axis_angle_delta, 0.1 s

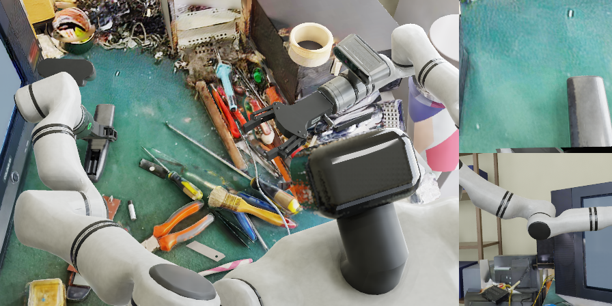R 311 -5 226, -23 97 -7, 97 23 0, 61. L 552 261 43, 41 -16 -90, -37 -93 0, 45. Camera -159 221 956, 53 -19 -83, -34 -94 0

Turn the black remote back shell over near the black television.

right position: 0.0 0.0 0.0; rotation: -0.13 0.99 0.06 0.1; gripper: 6.2
left position: 0.0 -0.1 -1.1; rotation: -0.84 0.32 -0.43 0.2; gripper: 3.4
